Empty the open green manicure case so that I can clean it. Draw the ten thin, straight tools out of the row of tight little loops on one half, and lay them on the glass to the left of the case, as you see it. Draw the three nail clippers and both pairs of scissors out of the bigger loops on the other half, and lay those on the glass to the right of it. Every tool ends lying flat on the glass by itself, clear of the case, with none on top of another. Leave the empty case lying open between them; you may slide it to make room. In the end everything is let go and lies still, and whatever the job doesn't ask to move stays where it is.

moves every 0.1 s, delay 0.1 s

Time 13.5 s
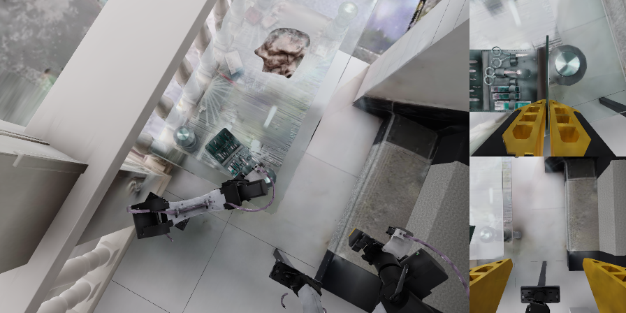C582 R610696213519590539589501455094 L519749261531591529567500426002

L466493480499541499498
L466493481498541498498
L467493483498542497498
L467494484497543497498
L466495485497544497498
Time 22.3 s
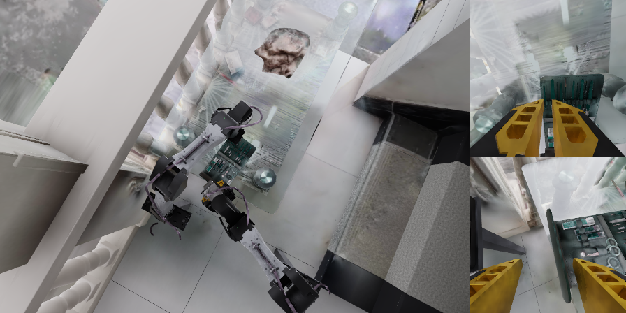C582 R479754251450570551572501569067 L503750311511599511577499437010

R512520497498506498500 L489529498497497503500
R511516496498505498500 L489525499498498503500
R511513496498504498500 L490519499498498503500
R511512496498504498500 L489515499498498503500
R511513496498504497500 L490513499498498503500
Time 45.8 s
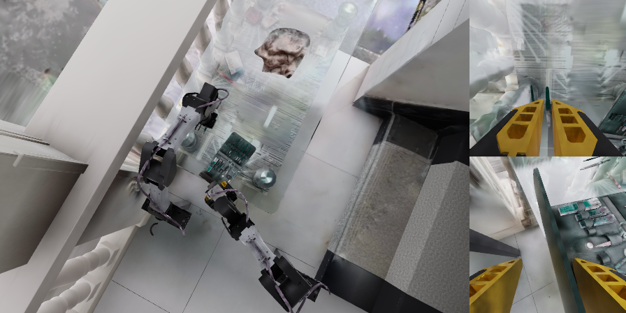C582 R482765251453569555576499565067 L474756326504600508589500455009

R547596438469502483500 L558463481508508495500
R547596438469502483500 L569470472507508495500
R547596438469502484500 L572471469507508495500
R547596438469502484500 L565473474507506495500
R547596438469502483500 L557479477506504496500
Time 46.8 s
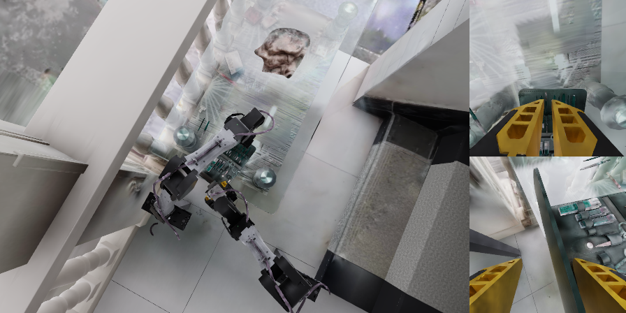C582 R482765251453569555576499565067 L514753309513598514579499438009

R547596438469502484500 L497514501
R547596438469502484500 L499505502
R547596438469502483500 L499500502
R547597438469502483500 L499498503
R547596438469502484500 L500498503
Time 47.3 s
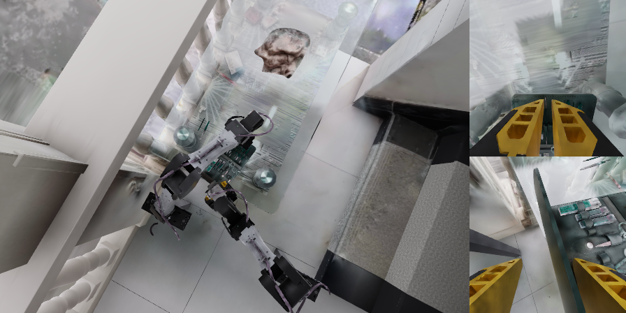C582 R482765251453569555576499565067 L513759308511598513579499439009

R547596438469502484500 L500498503
R547596438469502483500 L500498503
R547597438469502483500 L500498503
R547596438469502484500 L500498503
R547596438469502484500 L500498503
R547596438469502483500 L500498503
R547596438469502483500 L500498502
R547596438469502484500 L500498502
R547596438469502484500 L500498502
R547596438469502483500 L500498502
R547597438469502483500 L500498502
R547596438469502484500 L500498502
R547596438469502484500 L500498502
R547597438469502483500 L500498502
R547597438469502483500 L500498502
R547596438469502484500 L500498502
R547596438469502484500 L500498502
R547597438469502483500 L500498501
R547596438469502483500 L501498501
R547596438469502483500 L501498501
R547596438469502484500 L500498501
R547596438469502484500 L500502503502500501500
R547596438469502483500 L500506504
R547597438469502483500 L498512503
R547596438469502484500 L496517499499500502500
R547596438469502484500 L492520495497500504500
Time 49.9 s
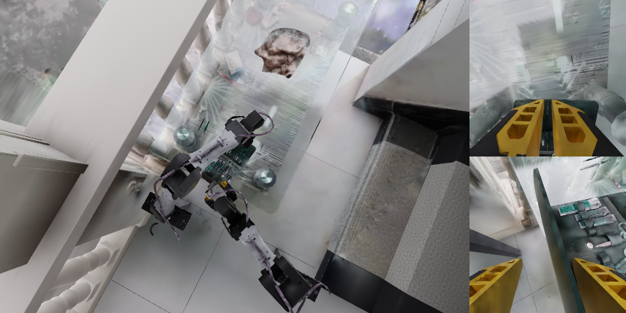C582 R482765251453569555576499565067 L514760310512598517580500440009

R547596438469502483500 L491520492496500505500
R547597438469502483500 L493514494497500504500
R547596438469502484500 L494511495498500503500
R547596438469502484500 L494511496498500503500
R547596438469502483500 L494510496498500503500
R547596438469502483500 L494511495498500503500
R547596438469502483500 L494511496498500503500
R547596438469502484500 L494511495498500503500
R547596438469502484500 L494510495498500503500
R547596438469502483500 L492509493497500503500
R547596438469502483500 L490508490497500503500
R547596438469502484500 L488507488497500503500
R547596438469502484500 L486506486497500503500
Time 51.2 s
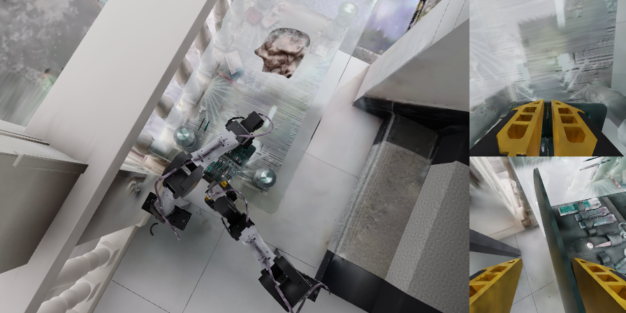C582 R482765251453569555576499565067 L513763309510598515580501440009

R547596438469502483500 L486506486496500504500
R547597438469502483500 L488506487496500504500
R547596438469502484500 L489506488496500504500
R547596438469502483500 L489506488496500504500
R547596438469502483500 L489506488496500504500
R547596438469502484500 L489506488496500504500
R547596438469502483500 L489506488496500504500
R547597438469502483500 L489506488496500504500
R547596438469502484500 L492510491496500504500
R547596438469502483500 L495513494497500503500
R547597438469502483500 L495513494497500503491
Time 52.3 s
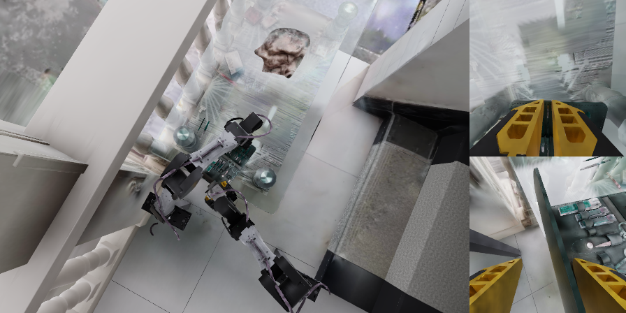C582 R482765251453569555576499565067 L513763309512598516580501440009

R547596438469502484500 L495513494497500503491
R547596438469502484500 L493513496497500504500
R547597438469502483500 L492513495497500504500
R547596438469502483500 L493513496497500504500
R547596438469502483500 L495507501499500503500
R547596438469502483500 L497502506500499501500
R547596438469502484500 L500495512502499499500
R547596438469502484500 L504488518503498497500
R547596438469502483500 L511487528505499496500
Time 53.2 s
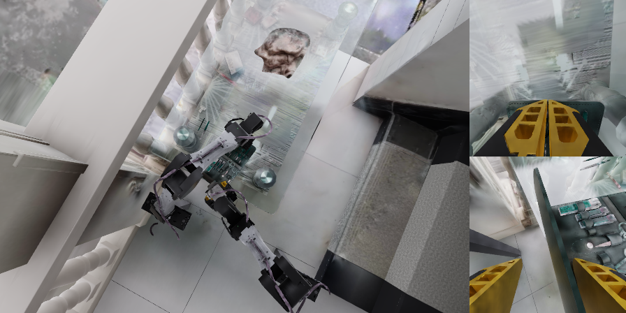C582 R482765251453569555576499565067 L513763309512598516580500439000

R547596438469502483500 L518487537506499495500
R547596438469502484500 L525488541507499495500
R547596438469502484500 L525489540507500495500
R547597438469502483500 L519482531506501496500
R547596438469502483500 L512475522505501497500
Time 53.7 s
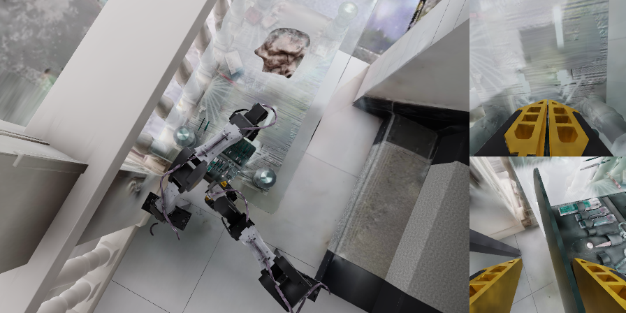C582 R482765251453569555576499565067 L520761320515597521581499442000

R547596438469502484500 L504461515504501498500
R547596438469502484500 L500451513504501497500
R547596438469502483500 L483458514503499498500
R547596438469502483500 L468466515503497498500
R547596438469502483500 L445471515502495498500
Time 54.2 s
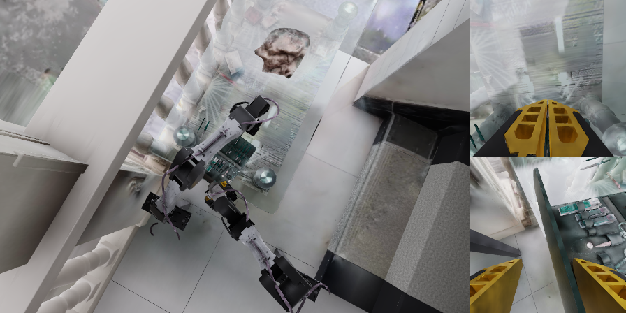C582 R482765251453569555576499565067 L520753322515597521581500442000

R547596438469502483500 L429473513501494498500
R547596439469502484500 L426475513501494498500
R547596438469502484500 L428479512501495498500
R547596438469502483500 L446489508501497497500
R547597438469502483500 L461497506502499497500
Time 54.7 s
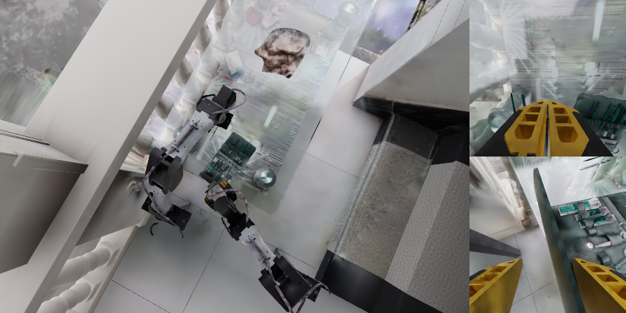C582 R482765251453569555576499565067 L489750327507598518589502454000

R547596438469502484500 L481511503502502496500
R547596438469502483500 L494521501502503496500
R547596438469502483500 L501520500502504496500
R547596438469502484500 L503516500501503497500
R547596439469502484500 L503514500501503498500
